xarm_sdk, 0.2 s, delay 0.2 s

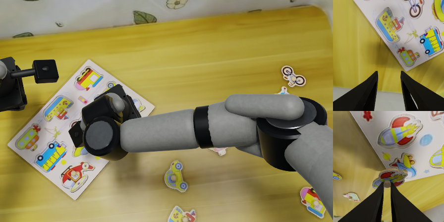R 383 109 61, 9 -26 -96, 93 37 -2, 11. L 435 345 110, 0 1 -100, -98 -20 0, 35. Camera 128 55 869, 31 -3 -95, -9 -100 0
right.set_servo_cartesian([382.6, 108.6, 61.4, -179.0, 16.2, 112.3])
right.set_gripper_position(101)
left.set_servo_cartesian([434.6, 345.1, 110.1, -179.8, 0.4, -78.3])
left.set_gripper_position(335)

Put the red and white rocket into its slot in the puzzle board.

right.set_servo_cartesian([368.0, 146.6, 56.7, -179.1, 15.5, 104.8])
right.set_gripper_position(0)
left.set_servo_cartesian([434.5, 344.9, 110.1, -179.9, 0.4, -78.3])
left.set_gripper_position(341)
